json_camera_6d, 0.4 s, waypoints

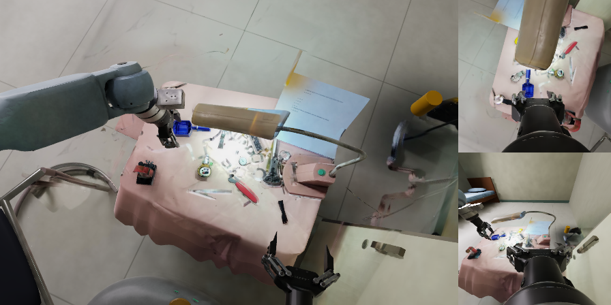R 151 179 693, 19 -64 75, 97 24 -4, 104. L -142 -54 940, 19 26 95, -1 97 -26, 74. Camera 949, 0 -27 -96
{"right": {"position": [0.151, 0.179, 0.693], "rotation": [0.149, -0.734, -0.663, 0.971, 0.236, -0.042], "gripper": 0.104}, "left": {"position": [-0.142, -0.054, 0.940], "rotation": [0.982, -0.039, -0.187, -0.012, 0.966, -0.259], "gripper": 0.074}}

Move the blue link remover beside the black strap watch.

{"right": {"position": [0.151, 0.179, 0.693], "rotation": [0.149, -0.734, -0.663, 0.971, 0.236, -0.042], "gripper": 0.104}, "left": {"position": [-0.148, -0.085, 0.950], "rotation": [0.993, 0.027, -0.114, -0.057, 0.961, -0.270], "gripper": 0.074}}
